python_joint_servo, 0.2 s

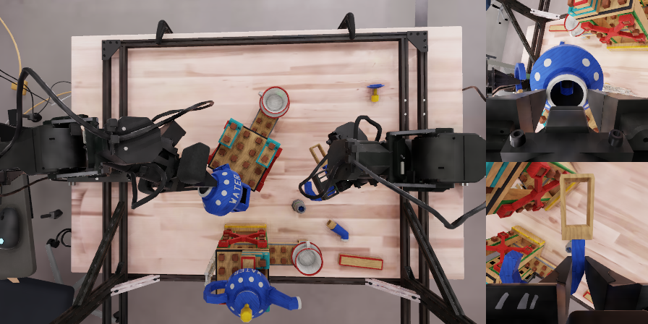R joints 0 84 89 -77 -9 67, -29 -154 254, -17 31 -94, 38 -86 -35, 12. L joints 5 76 87 -56 25 -98, -44 111 335, -37 -67 -65, -19 73 -65, 46. Camera -2 8 850, 0 5 -100, 0 -100 -5
right.servo_j([0.002, 1.458, 1.556, -1.347, -0.164, 1.176])
right.gripper.move(0.012)
left.servo_j([0.090, 1.326, 1.512, -0.985, 0.441, -1.704])
left.gripper.move(0.046)

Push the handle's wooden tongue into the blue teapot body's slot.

right.servo_j([-0.265, 1.490, 1.671, -1.356, -0.221, 1.058])
right.gripper.move(0.000)
left.servo_j([0.324, 1.359, 1.530, -0.864, 0.533, -1.689])
left.gripper.move(0.031)
